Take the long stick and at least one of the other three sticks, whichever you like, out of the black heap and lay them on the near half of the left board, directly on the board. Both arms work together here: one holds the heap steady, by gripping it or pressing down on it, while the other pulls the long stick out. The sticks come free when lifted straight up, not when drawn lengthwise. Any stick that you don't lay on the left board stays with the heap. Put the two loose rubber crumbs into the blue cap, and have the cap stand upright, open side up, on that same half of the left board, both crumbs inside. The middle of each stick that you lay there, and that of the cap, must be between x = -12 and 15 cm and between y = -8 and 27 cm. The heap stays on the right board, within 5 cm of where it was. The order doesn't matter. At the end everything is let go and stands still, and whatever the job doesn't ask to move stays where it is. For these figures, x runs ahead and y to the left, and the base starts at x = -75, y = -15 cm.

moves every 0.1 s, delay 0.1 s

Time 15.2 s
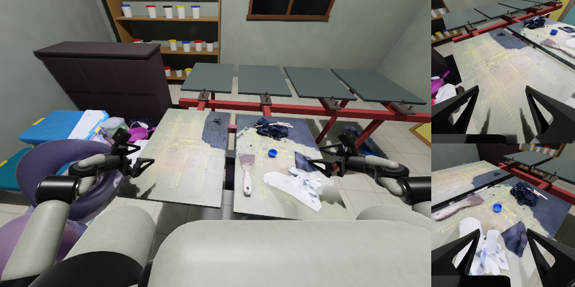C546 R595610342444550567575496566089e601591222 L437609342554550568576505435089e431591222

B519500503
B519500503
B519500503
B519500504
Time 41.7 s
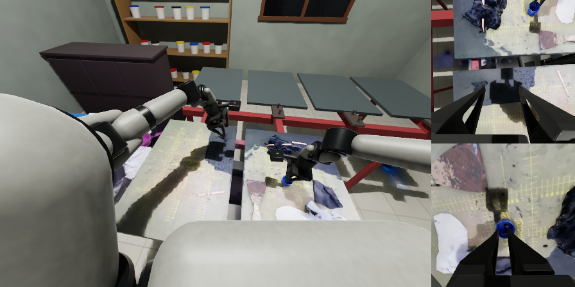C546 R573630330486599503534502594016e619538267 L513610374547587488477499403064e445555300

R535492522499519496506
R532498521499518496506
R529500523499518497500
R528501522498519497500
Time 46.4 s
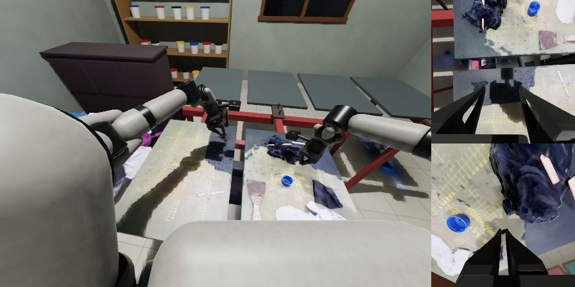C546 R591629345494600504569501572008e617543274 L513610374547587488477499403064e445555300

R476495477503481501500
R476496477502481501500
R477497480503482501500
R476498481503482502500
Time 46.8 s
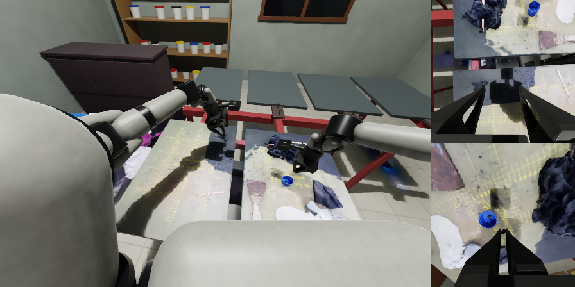C546 R579628334489599504547502588008e619537269 L513610374547587488477499403064e445555300

R486506488502488501500
R495514496502494499500
R501509502502498498500
R501503502
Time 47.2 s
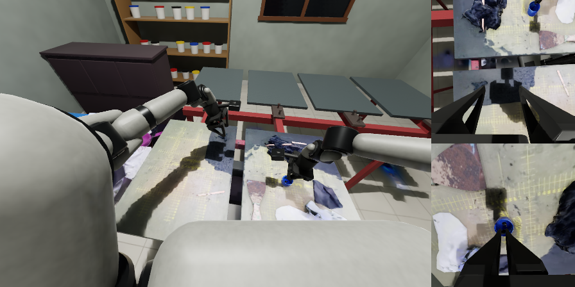C546 R573632328487599503534502594008e619537267 L513610374547587488477499403064e445555300

R503497505
R503496507
R503496507
R503496507
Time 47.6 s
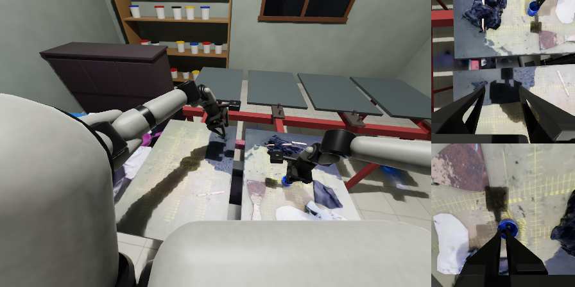C546 R572633328486599502533502594008e619538267 L513610374547587488477499403064e445555300

R503497505
R502498503
R501499502
R501499501
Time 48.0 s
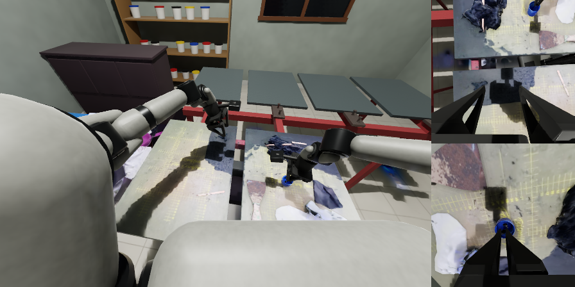C546 R573632329487599504533501594008e619538267 L513610374547587488477499403064e445555300

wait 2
R502502501
R503506502
R502509502
R499510500
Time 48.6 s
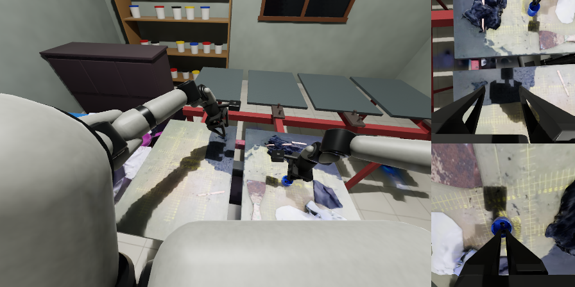C546 R574634330488599504534500594008e619538268 L513610374547587488477499403064e445555300

R497506499500500501506
R498502499500500501506
R498500500
R498500499
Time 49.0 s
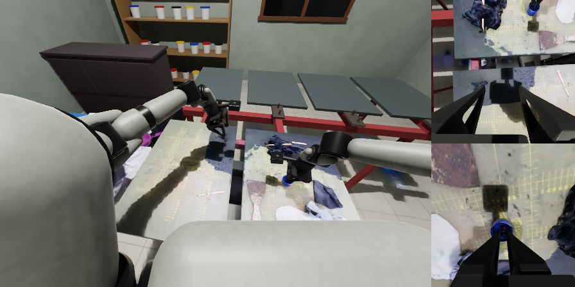C546 R574636330488599505534500594012e619540268 L513610374547587488477499403064e445555300

R498500499
R498500499
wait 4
R500486500
R500472500
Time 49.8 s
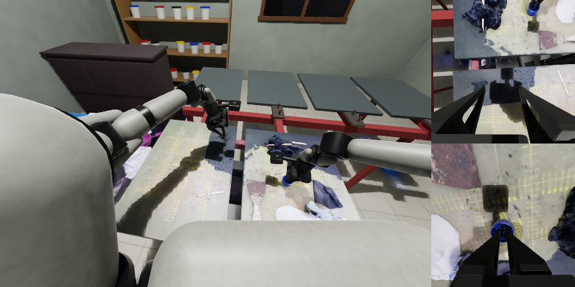C546 R574636330487599504534500594012e619539268 L513610374547587488477499403064e445555300

R510463516500496500500 L511501492500500502500
R522463530501493500500 L522503484501500503500
R534476546502491500515 L532504477502501503500
R537488549501489500515 L538503476502501503500
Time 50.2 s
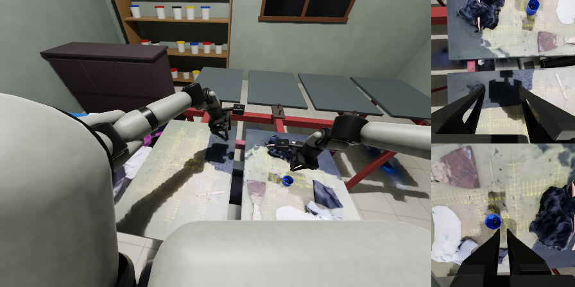C546 R578623338485599504526500596016e619534268 L517612369545589488478498402064e445555300

R536496550500488501508 L539504475502500504500
R530497548499487502500 L539503476502500504500
R530498550500488502500 L539502476503501503500
R529499549499488502500 L539503476503501503500
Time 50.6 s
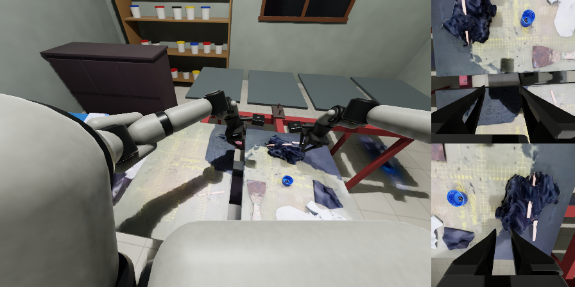C546 R594620360482598502510499600026e616538275 L532615359540591489478498402064e450557302

R526503545499488502500 L540504475502501504500
R522506542499488502500 L540503475502501504500
R508516525498492502500 L541501476503501503500
R494523510498496501500 L539502476503500503500
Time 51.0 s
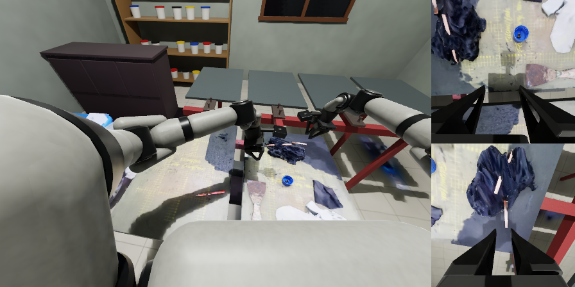C546 R608621378480598500495499600026e606549289 L547619348534594491478498403064e460559304

R490513504499497501500 L539504475502500503500
R496504501 L539505475502500504500
R502499500 L538506476502500504500
R503499499 L540506473501501503500
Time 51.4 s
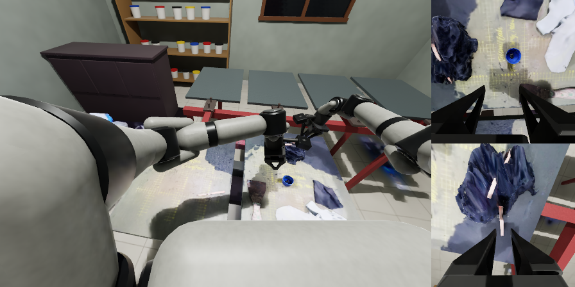C546 R605626380478598498492500600026e600552294 L562621339528596494477500403064e472560306

R502499499 L534504478501500502500
Re498492502 L526502483501500502500
Re498492502 L514501492
R499498501 L504500498
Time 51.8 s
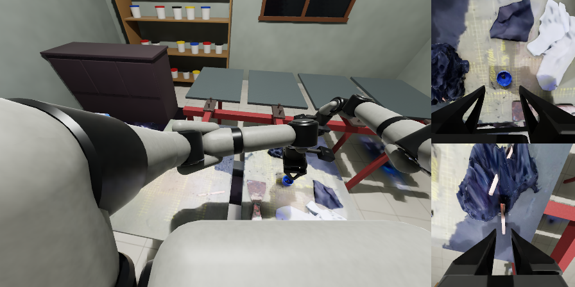C546 R607626379480598497493502600026e600551295 L575622330525597494476500403064e484562306

R497498502 L499501502
R498499501 L498501502
L498501502
L499501501
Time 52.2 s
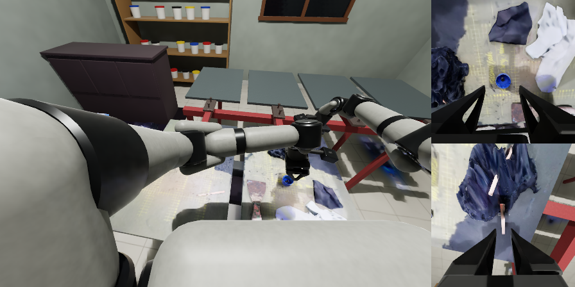C546 R606626379479598497492501600026e600551295 L575622330525597494476500403064e486562305

hold
hold
hold
hold
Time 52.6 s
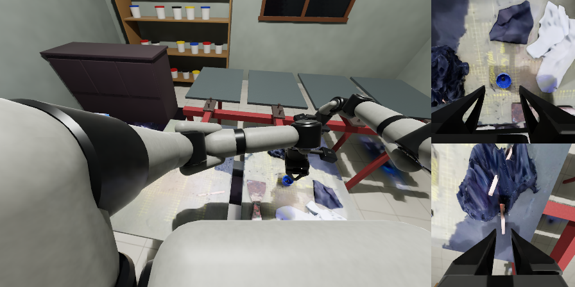C546 R606626379479598497492501600026e600551295 L575623330525597494476501403064e486562305

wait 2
R503507500500498499500 L500509499
R505514500500497499500 L499518497
R504520500 L500525495
R500525499 L502525496
R498523498 L502522499
